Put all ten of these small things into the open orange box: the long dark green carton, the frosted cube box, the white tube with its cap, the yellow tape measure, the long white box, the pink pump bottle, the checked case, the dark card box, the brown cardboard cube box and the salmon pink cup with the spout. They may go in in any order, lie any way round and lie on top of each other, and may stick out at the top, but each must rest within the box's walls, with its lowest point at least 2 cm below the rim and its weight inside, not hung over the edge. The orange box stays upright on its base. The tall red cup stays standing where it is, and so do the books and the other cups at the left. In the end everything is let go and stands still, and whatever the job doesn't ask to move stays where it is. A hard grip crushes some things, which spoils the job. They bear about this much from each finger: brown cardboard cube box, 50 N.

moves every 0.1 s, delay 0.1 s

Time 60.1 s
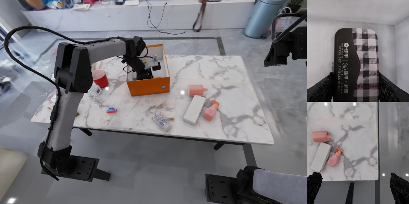C554 R583564325507589545599500485094 L489633382550586492508486401057

L502498502
L501499502
L501499502
hold
hold
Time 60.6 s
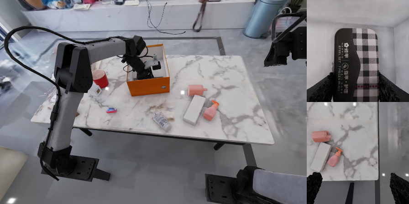C554 R583564325507589545599500485094 L489633382551586492508486401057

hold
hold
L500500501501500500514
L500500501501500500514
L500500501500500500513
hold
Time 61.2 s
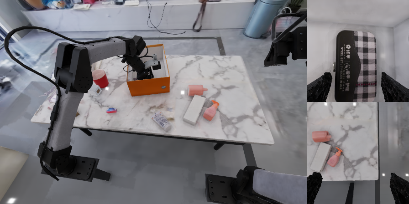C554 R583564325507589545599500485094 L490633382551586492508486401069

hold
L499503499
L496494499
L494485500
L491473500
L488463499
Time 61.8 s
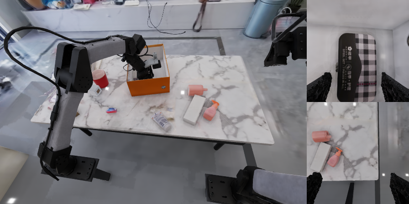C554 R583564325507589545599500485094 L490630383552585493508487401070

L483457498
L480453497
L479449495499499501500
L480448493499498501500
L482448489499496501500
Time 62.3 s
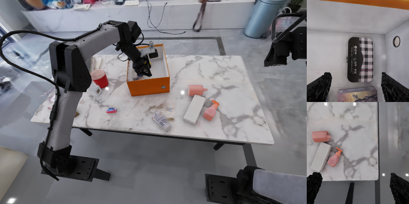C554 R583564325507589545599500485094 L487617385552585494509488401070

L485442489501494500500
L493440483502491500500
L499437479503489499500
L509441474503486499500
L515451469502485500500
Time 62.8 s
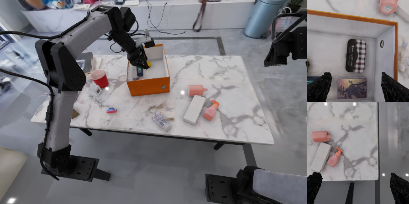C554 R583564325507589545599500485094 L485601382554584498515489402070

L522466468502484501500
L525473473503482501500
L525477477505480501500
L525477480507478500500
L525478480508477499500
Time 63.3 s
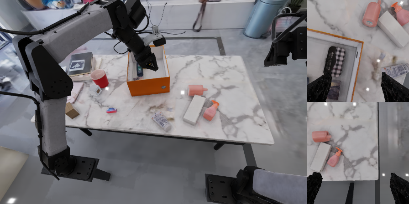C554 R583564325507589545599500485094 L496594367551586502528486405070

L525479481508477498500
L525482483508476497500
L525485484508475497500
L524488484508475498500
L524489484509475497500
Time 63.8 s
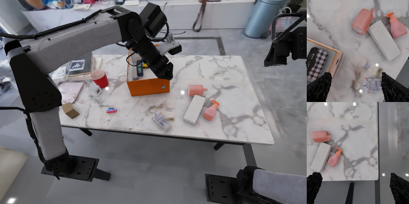C554 R583564325507589545599500485094 L508595353546588512545488412070

L522492484509475497500
L520494485509474497500
L520496487509474496500
L520499489508475496500
L518509490507475498500
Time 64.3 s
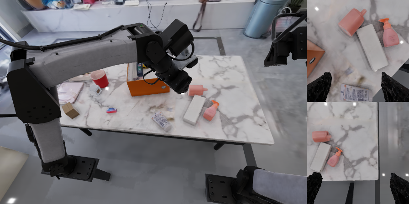C554 R583564325507589545599500485094 L520598340541588523562492422070

L517517491507476499500
L517528493506477501500
L516532494506478501500
L514531497506479500500
L512525501507481499500
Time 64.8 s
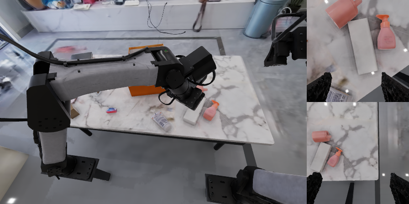C554 R583564325507589545599500485094 L527609330532590531576496435070

L510516505508484497500
L508512507508486497500
L507509507508488497500
L506510507507489497500
L505510506507491498500
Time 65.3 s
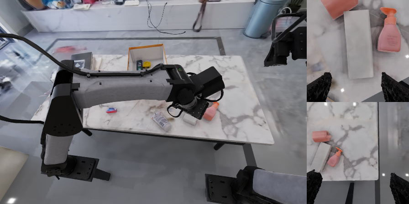C554 R583564325507589545599500485094 L530618327527590535583497444070

L503506508507492498500
L502506508507493499500
L501506508507493499500
L501508507507493499500
L501509506507494500500
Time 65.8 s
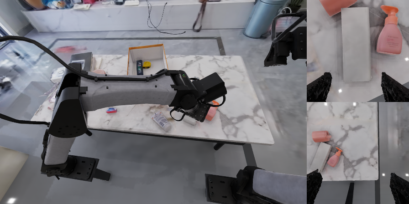C554 R583564325507589545599500485094 L532621326527589537585496447070

L501509506507494500500
L499508507506494500500
L498505508506494500500
L498501509506495499500
L498501509507495500500
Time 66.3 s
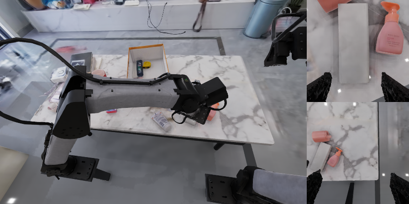C554 R583564325507589545599500485094 L533623325526589537585496448070

L498501509507495500500
L497501509506495500500
L497502508505496500500
L497502506504497500500
L498501504503498500500
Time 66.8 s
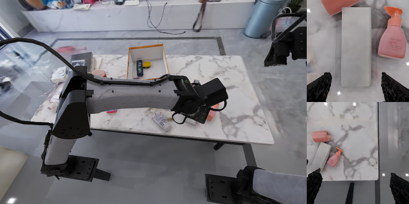C554 R583564325507589545599500485094 L532623327525588541587498451070

L500499502
L501498501
hold
hold
hold
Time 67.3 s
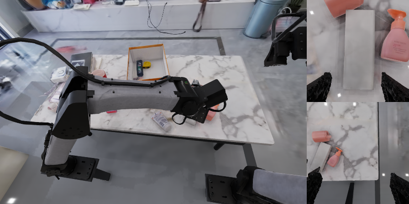C554 R583564325507589545599500485094 L532623328525587544588499452070

L501503499
L502508499
L503513500
L503518501
L502522502499501501500
L502521503
L501517503
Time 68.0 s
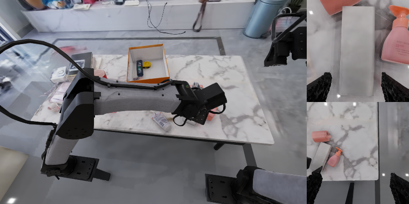C554 R583564325507589545599500485094 L533628328525587544588499452070

L502514503
L502512503
L501512503
L500513502
L500513502
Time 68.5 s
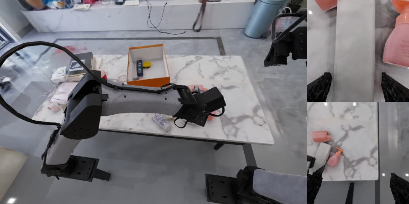C554 R583564325507589545599500485094 L534632328525586544588498452070

L500512502
L500511502
L499508502
L498507502
L498506502
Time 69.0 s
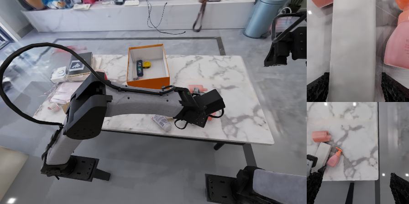C554 R583564325507589545599500485094 L535634328526586544588498452070

L497506502
L497506502
L497506502
L497505502
L498503502
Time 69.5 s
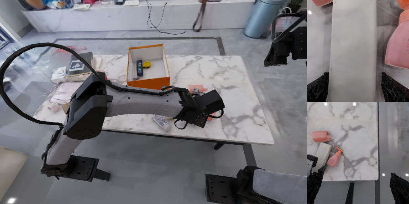C554 R583564325507589545599500485094 L535635328525586544588498452070

L499502500
hold
L501501498
hold
hold
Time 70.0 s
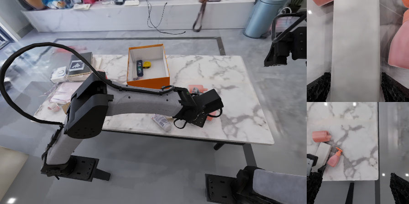C554 R583564325507589545599500485094 L534636329525587543587499451070

hold
hold
hold
L500499500500500500460
L500499500500500500460
L500499500500500500460
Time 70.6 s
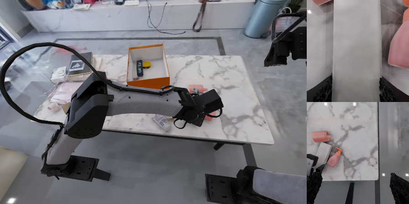C554 R583564325507589545599500485094 L535636329525587543587499451051

L500499500500500500460
L499500500500500501460
L499500500500500501460
L499500500500500501460
L499491499
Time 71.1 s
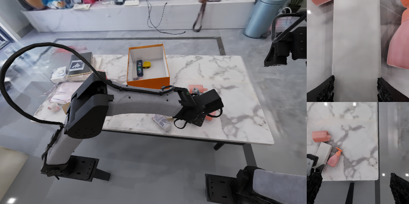C554 R583564325507589545599500485094 L535636329526587543587498451048

L498482499
L498470498
L499458498
L501446498501500498490
L501438498502500496490
L498432500502500495490
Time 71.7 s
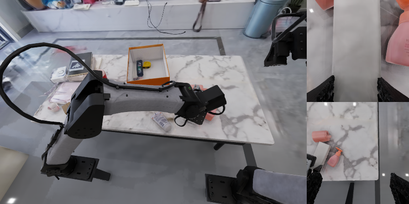C554 R583564325507589545599500485094 L534631329522588542587501451048

L495427502503500493490
L492422508503500491490
L490420513503499490490
L487423520503497490490
L484428525502496490490
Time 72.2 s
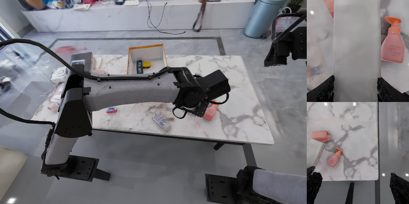C554 R583564325507589545599500485094 L532616330524587542587500451048

L480434526502495490490
L479438526501495490490
L479439527501494490490
L479440528501494489490
L478443530501494489490
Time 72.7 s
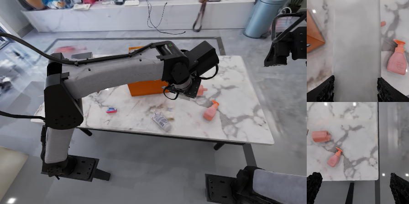C554 R583564325507589545599500485094 L525605342525587544591495459048

L477445530501494489490
L477447532501493488490
L478450531501493487490
L478453531502493487490
L478454532502493487490
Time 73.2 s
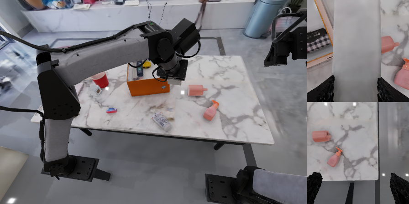C554 R583564325507589545599500485094 L516599356524587543595489470048

L480457533503492486490
L481458534504492486490
L483461534505492485490
L486463536506492484490
L488467537507492484490
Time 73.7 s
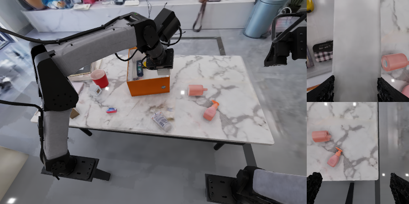C554 R583564325507589545599500485094 L505598370523587543597483482048

L488473537506492485490
L488481536506493486490
L490486536506493486490
L492495535506493487490
L494498535506494487490
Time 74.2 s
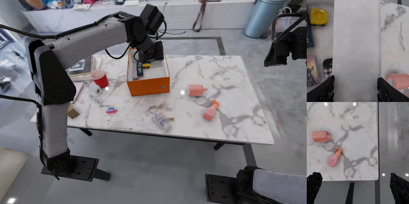C554 R583564325507589545599500485094 L497600384526584547597475492048

L497504535505494488490
L499510535504494490490
L502519533503496492490
L503525529502498494490
L506525525502499495490
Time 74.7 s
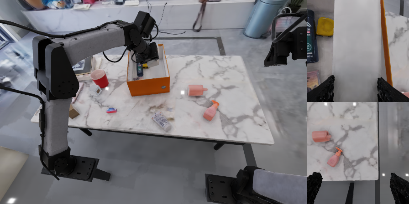C554 R583564325507589545599500485094 L491610396526583549596471499048

L508524523502499496490
L510524520503500496490
L511519518504500495490
L512507518505501494490
L511502517506501494490
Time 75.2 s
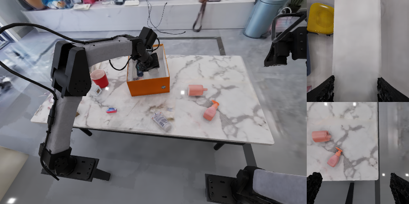C554 R583564325507589545599500485094 L492625399524586545596472501048

L510502515506500495490
L509502514506500495490
L508501513505500495490
L507498511505500496490
L506499509504500496490
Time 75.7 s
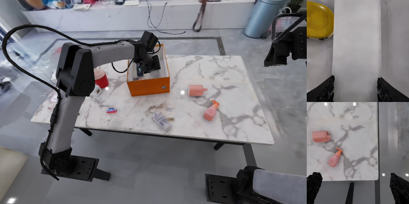C554 R583564325507589545599500485094 L493630402526585547596471500048

L506499509504500496490
L505500509504500496490
L505503509504500497490
L505504508503500497490
L504501508503500497490
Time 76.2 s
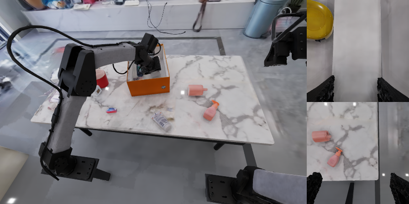C554 R583564325507589545599500485094 L494632402526584547595470500048

L504497508504500497490
L504496507503500497490
L503496507503500497490
L503495506503500497490
L503495506503500497490
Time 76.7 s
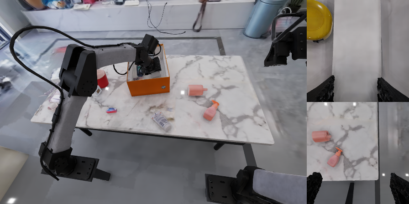C554 R583564325507589545599500485094 L494633403526584548595470500048

L503496505503500497490
L503496504
L502497502
L502496502
L501497500
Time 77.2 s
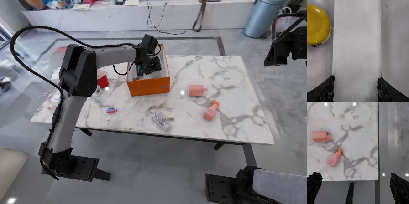C554 R583564325507589545599500485094 L494633404528582549595468499048

L500497500
L500497500
L500497500
L500497500
L500497500
L500497500
L500497500
L500497500
L500497500
L500497500500500500518
L500497500500500500518
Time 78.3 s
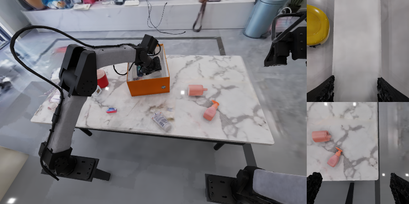C554 R583564325507589545599500485094 L495633404529582550595467499048

L500497500500500500517
L500497500
L500497500
L500497500
L499489499
L498480498
L496468497
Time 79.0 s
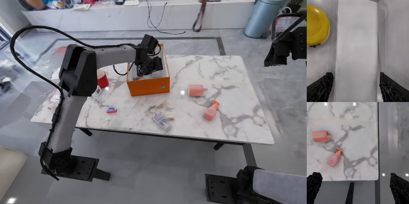C554 R583564325507589545599500485094 L495633404528582549595468499065

L496456496
L495444495
L494438494
L494440489503500498500
L494446484503500498500
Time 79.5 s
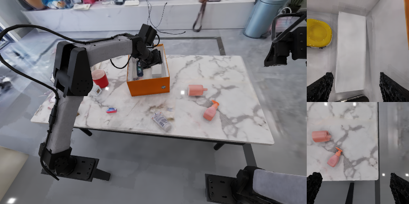C554 R583564325507589545599500485094 L494617404529581551594467499065

L495454477502498498500
L497462470501496498500
L497472464499493499500
L500476460497491500500
L501479457496489501500
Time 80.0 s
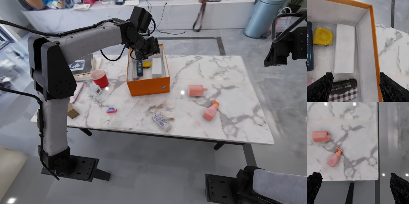C554 R583564325507589545599500485094 L493601397532577555593463499065

L499481457494487501500
L496487455492485502500
L494491454491483503500
L494493453489483504500
L494492452489482504500
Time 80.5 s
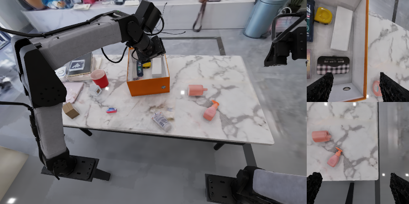C554 R583564325507589545599500485094 L497594381526581552592463511065

L494490453489482504500
L493492452489482504500
L492498452488482505500
L492503451487483506500
L492508452486483507505
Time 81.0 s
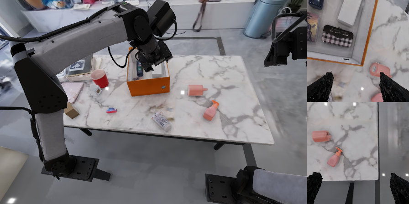C554 R583564325507589545599500485094 L500591364519588543589466530065

L492514452486484508505
L492523453485485509500
L492531453484486511500
L493535454484487512500
L495538454483488512500
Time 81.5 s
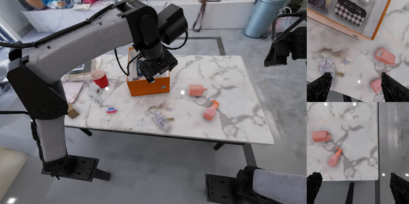C554 R583564325507589545599500485094 L502591347512593533585473546069

L495541455485490512500
L493542456486491513500
L491547459488493514500
L488552461489494516500
L487555466491495515500
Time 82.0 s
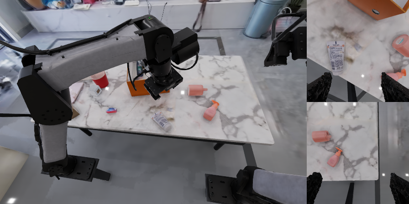C554 R583564325507589545599500485094 L504601333504598521582484554069

L490552473493496513500
L493544480495497510500
L495537486497497507500
L494535488498497506500
L493533488498497506500
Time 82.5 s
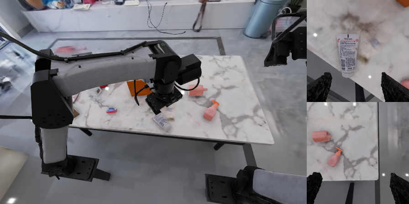C554 R583564325507589545599500485094 L502613326496599516582494556069

L494529489498498506500
L495522491499498505500
L493521491498498505500
L491522490498498506500
L490522490498498506500
